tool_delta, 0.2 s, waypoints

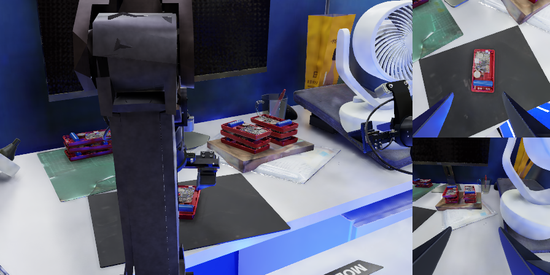R 347 308 864, -48 28 83, 87 0 50, 88. L -63 351 694, 2 82 57, 100 0 -4, 88. Camera 427, 0 35 94, 100 1 0

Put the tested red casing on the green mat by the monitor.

R500500500 L506509510496494505500
